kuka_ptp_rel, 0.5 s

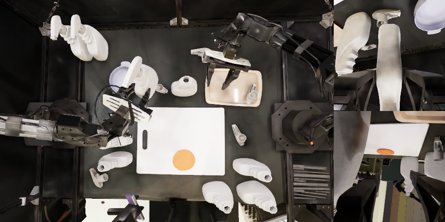R joints -49 17 11 44 90 39, 140 -137 142, -72 26 -64, -21 -96 -16, 47. L joints -8 -8 27 49 65 87, 116 110 210, 65 -30 -70, 39 92 -2, 38. Camera 2 -16 856, 7 7 -100, 1 -100 -7

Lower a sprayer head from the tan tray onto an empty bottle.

R: PTP_REL {A1 1.15, A2 0.14, A3 -2.98, A4 -7.98, A5 -4.25, A6 0.36}
R: GRIP(48.1)
L: PTP_REL {A1 8.90, A2 -2.97, A3 3.67, A4 0.71, A5 -2.41, A6 0.95}
L: GRIP(0.0)
